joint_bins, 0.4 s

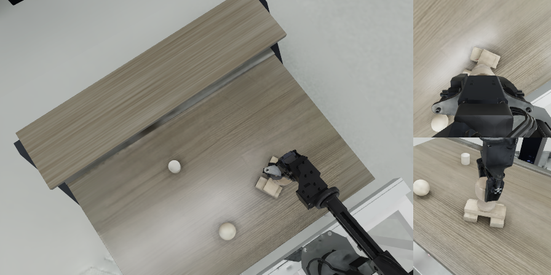R joints -1 -5 30 -2 64 39, 255 -3 86, -1 -2 -100, -63 -78 2, 47. Camera 284 185 934, 16 -10 -98, -53 -85 0

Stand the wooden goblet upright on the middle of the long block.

127 131 131 129 121 126 194
